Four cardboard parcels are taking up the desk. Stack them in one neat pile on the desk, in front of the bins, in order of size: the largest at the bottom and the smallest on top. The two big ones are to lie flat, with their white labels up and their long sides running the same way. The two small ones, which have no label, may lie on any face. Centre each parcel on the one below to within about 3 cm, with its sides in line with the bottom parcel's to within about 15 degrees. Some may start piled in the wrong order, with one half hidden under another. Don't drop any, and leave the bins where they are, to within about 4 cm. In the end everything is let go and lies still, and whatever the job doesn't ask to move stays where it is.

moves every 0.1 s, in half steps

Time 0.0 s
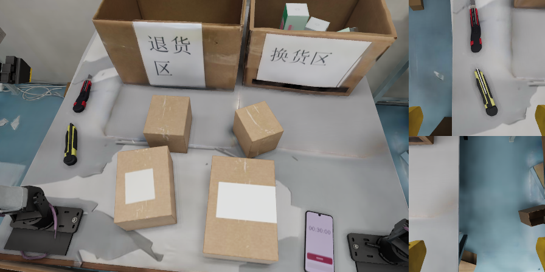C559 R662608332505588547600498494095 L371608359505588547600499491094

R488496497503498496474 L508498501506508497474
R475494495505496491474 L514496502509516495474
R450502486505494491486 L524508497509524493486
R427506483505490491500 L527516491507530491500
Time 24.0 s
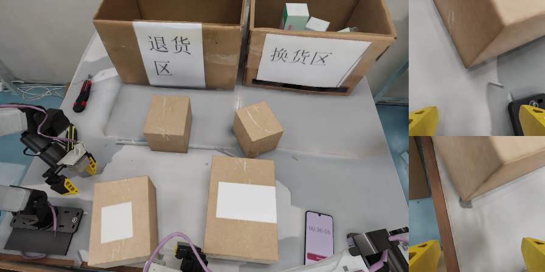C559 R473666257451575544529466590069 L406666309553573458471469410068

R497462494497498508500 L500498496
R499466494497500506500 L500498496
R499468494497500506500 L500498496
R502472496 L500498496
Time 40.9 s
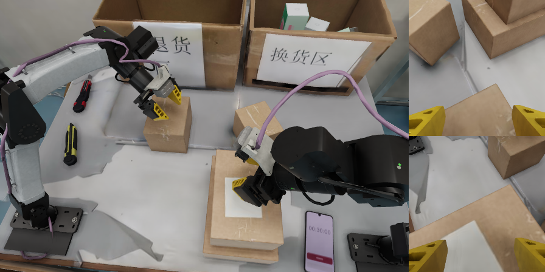C559 R512617299437571532550506586057 L471636352566565462448503415056

R451514548475486497500 L454526534509502511500
R451518548475486497500 L454534534507502511500
R454522550474486499500 L454540534504502514500
R456524550474486499500 L456544536504502514500
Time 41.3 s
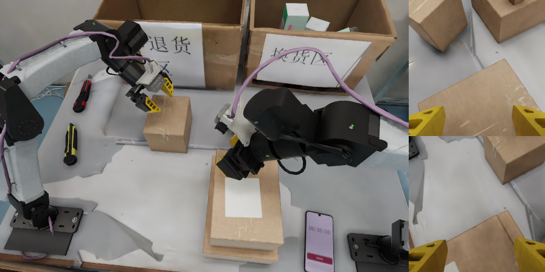C559 R504620311439575525551513585057 L465636359566568468448510415056

R455530548474488499500 L456544538504502514500
R455534544474488499500 L456550536504502514500
R455538542474488499500 L456548536503502512500
R457546542474488501500 L456548538505502509500
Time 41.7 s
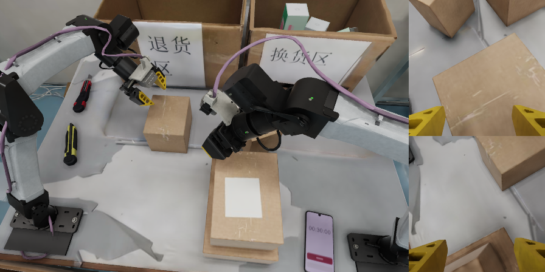C559 R497625322440578517552522583057 L459637366566570474448517416056

R457550542474488501500 L457548542507502509500
R458552539474488501500 L459548543507502509500
R456556538476488505500 L461556543507502509500
R460562533479488507500 L464562539507502509500
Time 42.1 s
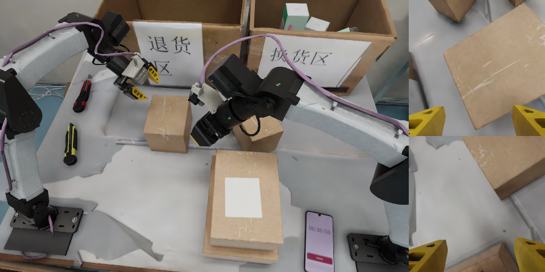C559 R491633332440579510552530580057 L453639374566572480449525418056

R461566531481488506500 L464568537505500509500
R468544520485488508500 L472566522499500508500
R472548516489490507500 L472572518495500511500
R475556513489490507500 L470574516495500511500
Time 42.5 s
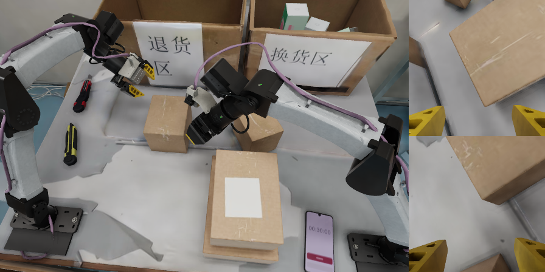C559 R487642337441580505553534578057 L450641379566573486449530419056

R475552511491490507500 L473570513493498509500
R479564509488492503500 L473574507489498511500
R486568504488492501500 L476572501487498512500
R490544499490492503500 L483566496485500510500
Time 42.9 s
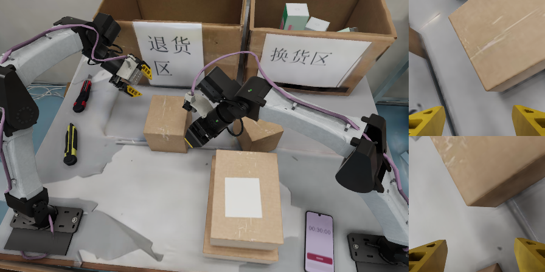C559 R486652339442581502553536577057 L447645382566574489450533420056

R483486490499494510500 L492518497494500501500
R478438483506498515500 L500468500503500490500
R480440484506498515500 L502468498503500490500
R482442488506498515500 L502470496501500492500
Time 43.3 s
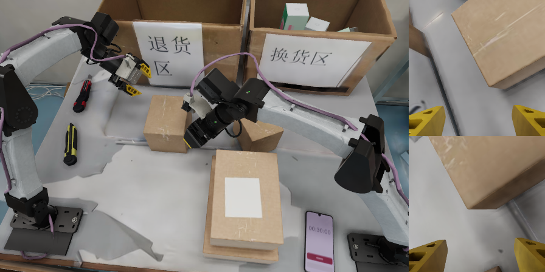C559 R485652339442581503553535577057 L446643383568573491451536421056

R485444490504496516500 L503480492497500494500
R489448493504496514500 L501490492496500497500
R491450495504496514500 L501498490494500497500
R491452495504496514500 L501498490494500497500
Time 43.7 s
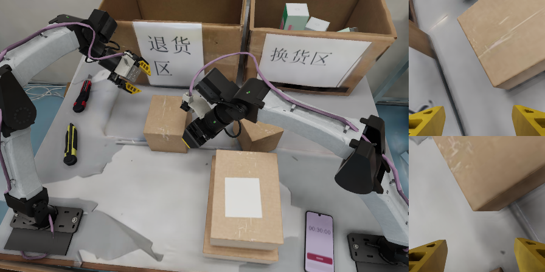C559 R484651339441581504553535577057 L446641383568572492451537421056

R493454493503496512500 L501498490494500499500
R491454493501496512500 L499498488492500499500
R493454493501496512500 L499500488492500499500
R493454493501496512500 L499498490494500499500
R495460491501496512500 L499500488494500499500
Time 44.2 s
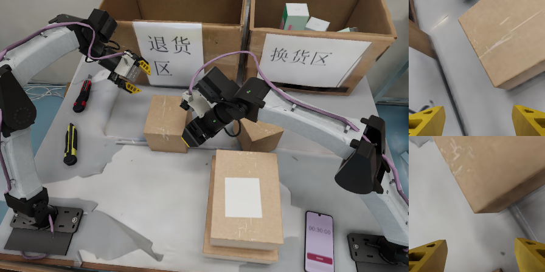C559 R484650339441580505553535577057 L446641384569572492451538421056

R495462491501496512500 L499500488494500499500
R495462491501496512500 L499500488494500499500
R495464491501494510500 L499500488492500499500
R495466491501494510500 L499500488492500499500
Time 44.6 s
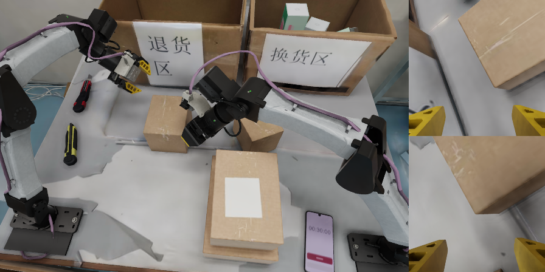C559 R483649339440580505553535577057 L446641383569572492451538421056

R495466491501494510500 L499500490494500499500
R495466491499494510500 L499502490494500499500
R495466491499494510500 L499502490494500499500
R495466491501494510500 L499502490494500499500
R495466491501494510500 L499502490494500499500
R495466491501494510500 L499502490494500499500
R495466491501494510500 L499502490494500499500
R495466491499494510500 L497504490494500501500
R495468491499496508500 L497504492
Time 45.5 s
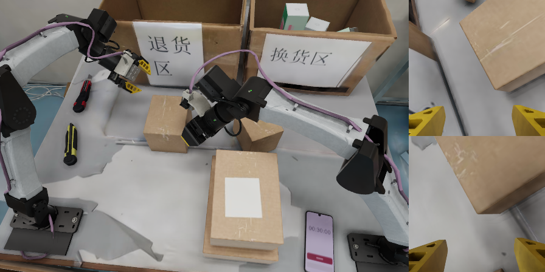C559 R483648339439579505553536577057 L447640383570571491451538421056

R497474490499496508500 L497506492
R497480492499496506500 L497506492
R497482492499496506500 L497506494
R497484492499496506500 L497506494
